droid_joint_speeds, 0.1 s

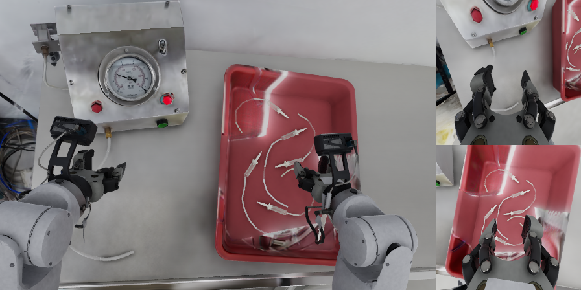R joints -78 -72 101 -118 -65 -3 80, 467 -320 138, 68 9 -73, 8 -100 -5, 55. L joints 70 -91 -79 -114 76 7 -87, 466 110 147, 55 -30 -78, -20 -95 23, 55. Camera 304 14 862, 27 -17 -95, -4 -99 17

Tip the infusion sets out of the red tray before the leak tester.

[0.49, 0.47, -0.01, 0.58, 0.27, 0.06, 0.50, 0.55, -0.93, 0.33, 0.87, 0.81, -0.81, 0.87, 0.02, 0.55]
